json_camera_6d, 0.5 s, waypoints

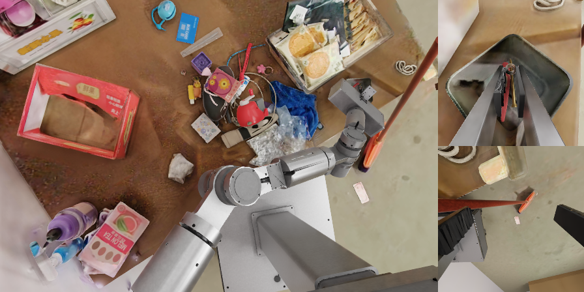R 722 -192 942, -8 4 100, 98 -18 9, 96. L 438 -175 969, 39 -52 76, 76 65 6, 11. Camera 960, 8 -1 -100
{"right": {"position": [0.722, -0.192, 0.942], "rotation": [-0.179, -0.984, 0.020, 0.980, -0.177, 0.088], "gripper": 0.096}, "left": {"position": [0.438, -0.175, 0.969], "rotation": [0.524, -0.555, -0.645, 0.759, 0.649, 0.059], "gripper": 0.011}}

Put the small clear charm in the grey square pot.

{"right": {"position": [0.722, -0.192, 0.942], "rotation": [-0.179, -0.984, 0.020, 0.980, -0.177, 0.088], "gripper": 0.096}, "left": {"position": [0.438, -0.175, 0.970], "rotation": [0.524, -0.555, -0.646, 0.759, 0.649, 0.059], "gripper": 0.025}}
